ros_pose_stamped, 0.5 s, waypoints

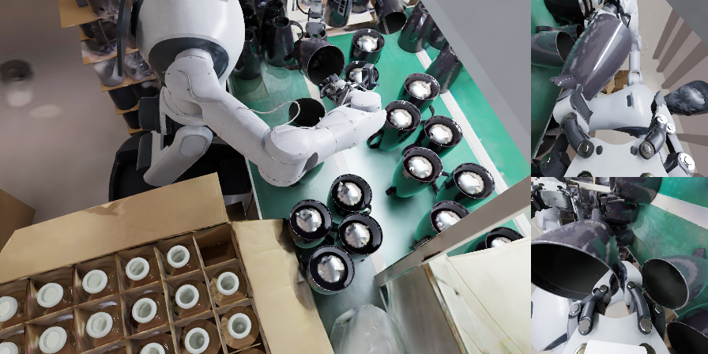R 389 -65 296, -24 88 -42, 23 -36 -90, 6. L 372 129 384, -16 -99 1, 0 1 100, 104. Camera 129 -823 1147, 4 45 -89, 100 -8 0
right_pose: {position: {x: 0.3889, y: -0.0646, z: 0.2958}, orientation: {x: -0.825, y: -0.165, z: 0.039, w: 0.539}}
right_gripper: {position: 0.0056}
left_pose: {position: {x: 0.3722, y: 0.1288, z: 0.3843}, orientation: {x: 0.702, y: -0.060, z: -0.057, w: 0.707}}
left_gripper: {position: 0.1035}

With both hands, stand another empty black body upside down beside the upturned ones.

right_pose: {position: {x: 0.3765, y: -0.0261, z: 0.2697}, orientation: {x: -0.905, y: -0.312, z: 0.023, w: 0.288}}
right_gripper: {position: 0.0000}
left_pose: {position: {x: 0.3719, y: 0.1290, z: 0.3840}, orientation: {x: 0.702, y: -0.060, z: -0.057, w: 0.707}}
